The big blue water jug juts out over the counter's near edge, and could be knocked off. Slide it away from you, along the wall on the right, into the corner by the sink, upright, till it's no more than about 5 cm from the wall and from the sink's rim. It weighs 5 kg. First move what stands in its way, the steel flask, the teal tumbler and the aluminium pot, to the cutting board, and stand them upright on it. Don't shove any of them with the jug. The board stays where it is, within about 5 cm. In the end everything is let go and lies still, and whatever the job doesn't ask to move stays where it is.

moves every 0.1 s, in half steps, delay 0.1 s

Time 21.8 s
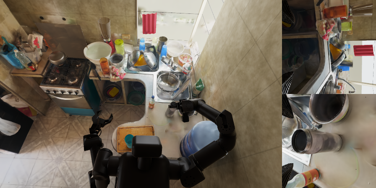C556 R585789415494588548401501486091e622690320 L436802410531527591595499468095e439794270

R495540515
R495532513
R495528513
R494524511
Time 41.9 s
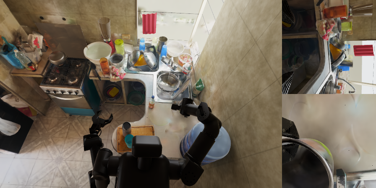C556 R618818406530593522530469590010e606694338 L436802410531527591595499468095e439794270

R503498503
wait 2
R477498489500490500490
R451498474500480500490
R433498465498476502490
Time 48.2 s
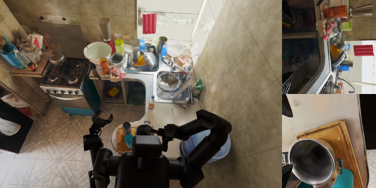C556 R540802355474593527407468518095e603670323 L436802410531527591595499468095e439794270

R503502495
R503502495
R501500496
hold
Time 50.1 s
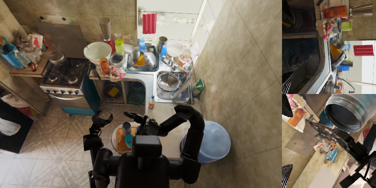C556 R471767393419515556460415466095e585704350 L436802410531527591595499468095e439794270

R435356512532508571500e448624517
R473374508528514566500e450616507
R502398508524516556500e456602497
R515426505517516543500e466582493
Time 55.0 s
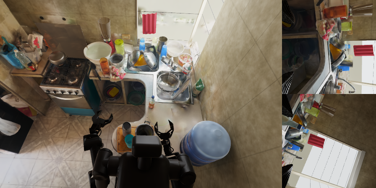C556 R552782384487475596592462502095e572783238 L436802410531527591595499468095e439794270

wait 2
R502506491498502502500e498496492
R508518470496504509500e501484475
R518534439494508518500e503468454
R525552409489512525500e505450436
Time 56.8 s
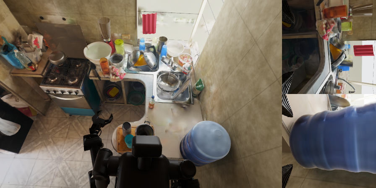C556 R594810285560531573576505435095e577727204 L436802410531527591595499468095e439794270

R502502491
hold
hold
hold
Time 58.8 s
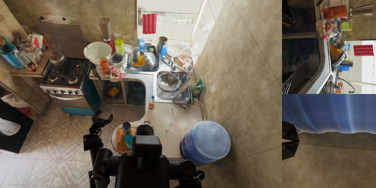C556 R629809284586533539543495410000e590729207 L436802410531527591595499468095e439794270

R540496545507506505500
R518498545508498507500e507514505
R505500534505498505500e496510499
R505496522
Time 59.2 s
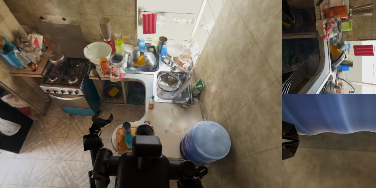C556 R634809291585535539541499409000e594731209 L436802410531527591595499468095e439794270

R504494520
R504492518
R502490518
R502490518
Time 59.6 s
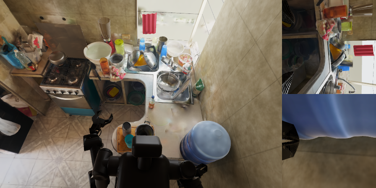C556 R634808294585535538541500409000e593733209 L436802410531527591595499468095e439794270

R503488522e491506498
R502484530e489508496
R502480538506496499500
R501478545508494498500
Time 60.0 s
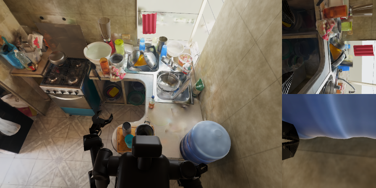C556 R635808295586537536539498408000e593733209 L436802410531527591595499468095e439794270

R498476549507494496500
R497476552505494497500
R496474556508494498500e492524502
R494472559508494498500e488526503
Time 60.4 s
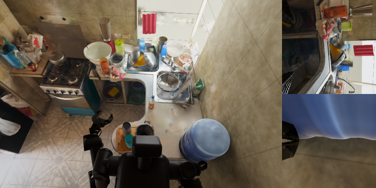C556 R635807300586536536539497408000e593736210 L436802410531527591595499468095e439794270

R492472559510496498500
R491474561510496498500
R491474563508496498500
R489474564508494500500
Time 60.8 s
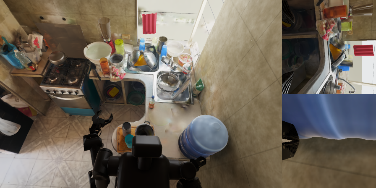C556 R634805307586536536539497408000e592741211 L436802410531527591595499468095e439794270

R491474565508494500500e486542511
R493474563508496498500e480548512
R497474562510498498500
R501472561508496498500
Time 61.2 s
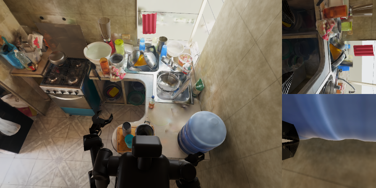C556 R632803315586536536540497408000e591749213 L436802410531527591595499468095e439794270

R503474561508496498500
R503472561508496498500e492546522
R503474561508496498500e487548523
R502472559508496500500
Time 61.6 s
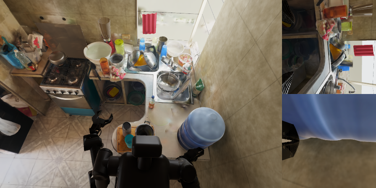C556 R633802324586536536540497408000e591758218 L436802410531527591595499468095e439794270

R502472559508496500500
R502472559508498498500
R502472559508496498500e491550537
R503474561508496498500e487548535
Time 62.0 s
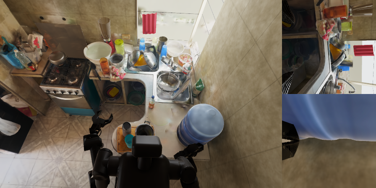C556 R633800331586536536540497408000e591765223 L436802410531527591595499468095e439794270

R502476557508498498500
R502476557508498498500
R502480555506496501500
R502480555506496501500e493540542
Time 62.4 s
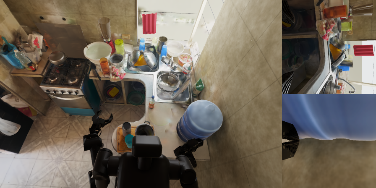C556 R633798340586536537540498408000e590773230 L436802410531527591595499468095e439794270

R503476554506498499500e485542546
R503478554506498499500
R502478555506498501500
R503480553506498501500
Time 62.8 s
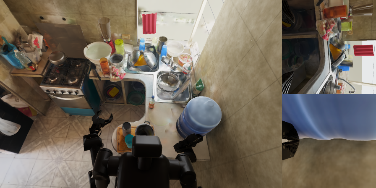C556 R634796348586536537540498408000e589780239 L436802410531527591595499468095e439794270

R503480554506496499500
R502480555506496499500e486530550
R499480553e479532554
R500484555507496503500
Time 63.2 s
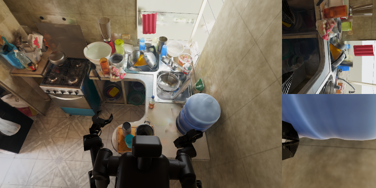C556 R635793356586535537540498408000e589785248 L436802410531527591595499468095e439794270

R500482555504496501500
R500500500500500500500
R500500500500500500500
R498514480494502501500
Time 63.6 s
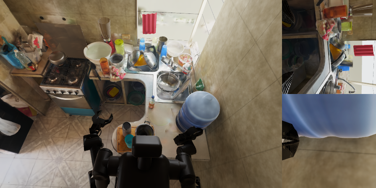C556 R635792358587534537539498408000e588787252 L436802410531527591595499468095e439794270

R501506494
R501504496e501498494
R500500500
hold
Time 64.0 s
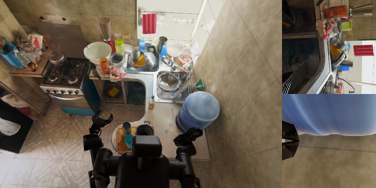C556 R635793357587535535539497408000e588787250 L436802410531527591595499468095e439794270

hold
hold
R493508495502498500500
R484514493504496501500
R480520492502494502500
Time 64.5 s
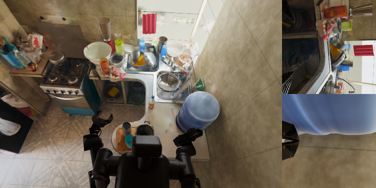C556 R634793356587534536539499408000e587786249 L436802410531527591595499468095e439794270

R482518492502496502500
R488512501e483500489
R496508509e487506505
R499500516
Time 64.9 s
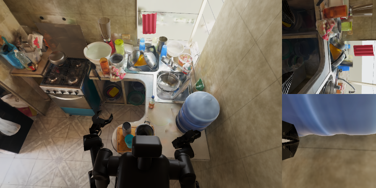C556 R632796355586534538541500409000e586785246 L436802410531527591595499468095e439794270

R502494518
R501492516
R505490513
R503490516
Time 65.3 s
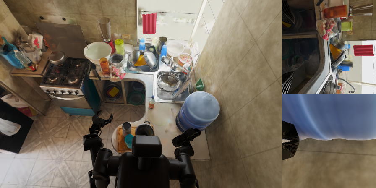C556 R631795359585535539542500409000e585787250 L436802410531527591595499468095e439794270

R505490515
R504490520
R502486526
R498484531e490512529
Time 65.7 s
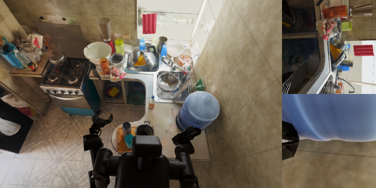C556 R633794360586535537540498408000e585789254 L436802410531527591595499468095e439794270

R499482535e488512531
R498484537504496501500
R498482539506496501500
R498482537504496501500
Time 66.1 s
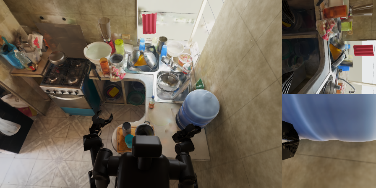C556 R633792365586535537540499408000e585790260 L436802410531527591595499468095e439794270

R498484539
R499482541
R499482541
R498484539e490508537
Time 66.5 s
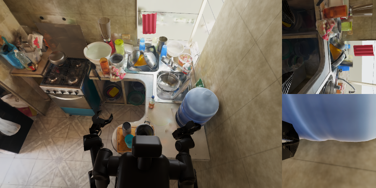C556 R633791370586535537540498408000e585792265 L436802410531527591595499468095e439794270

R498486537e489508533
R497488533505496503500
R495490526504496501500
R495490524504496501500
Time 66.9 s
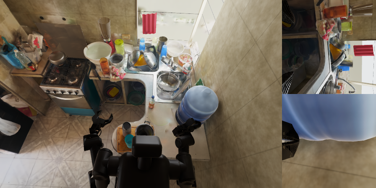C556 R634789374586535537540498408000e584793271 L436802410531527591595499468095e439794270

R495492526
R494490528
R494490528
R492492522
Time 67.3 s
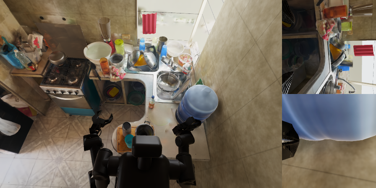C556 R634788376586535537540499408000e584793273 L436802410531527591595499468095e439794270

R492494518
R493496514
R492496512
R492496512
R492496512
R492496512
R492496512
R492496512
R490496490502496502540
R489496468502494502540
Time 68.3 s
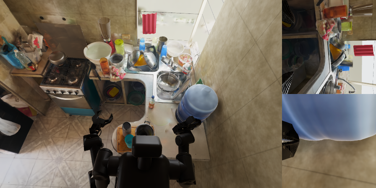C556 R634787376586535537540499408005e584793272 L436802410531527591595499468095e439794270

R485498450502494502540
R484502444500494500540
R485504450500494500540
R491504459500496500540
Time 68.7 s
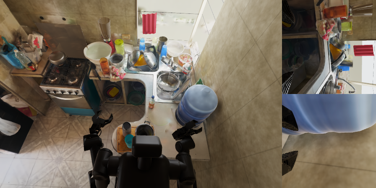C556 R631787368584535541543501410053e583791263 L436802410531527591595499468095e439794270

R491504467498496498534
R491502475500496498522
R492500481500496500511
R490502484
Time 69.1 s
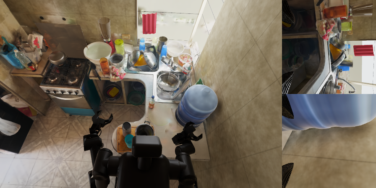C556 R629787362584534543545500411093e583789254 L436802410531527591595499468095e439794270

R493500487
R493500487500496500500
R493500487
R495502487
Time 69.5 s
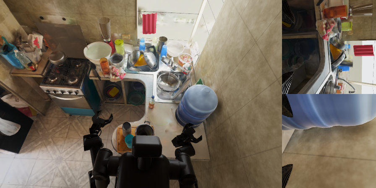C556 R628787359583535544547500412095e583788250 L436802410531527591595499468095e439794270

R497500495
Re511494494
Re509496496
hold
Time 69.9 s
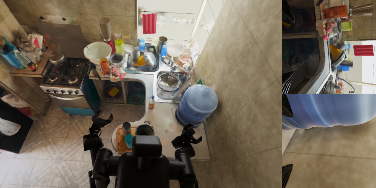C556 R627787358583534544547500412095e584786248 L436802410531527591595499468095e439794270

hold
hold
hold
hold
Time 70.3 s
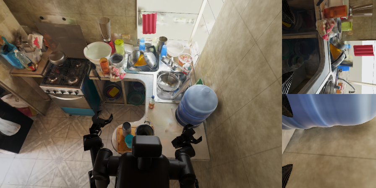C556 R627787358583534544547500412095e584786248 L436802410531527591595499468095e439794270

hold
hold
hold
hold
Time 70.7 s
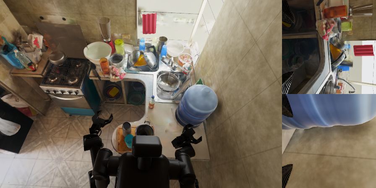C556 R627787358583534544547500412095e584786248 L436802410531527591595499468095e439794270

hold
hold
hold
hold
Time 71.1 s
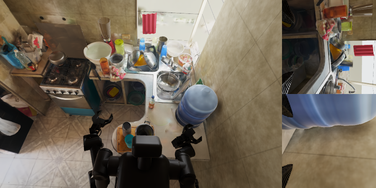C556 R627787358583534544547500412095e584786248 L436802410531527591595499468095e439794270

done
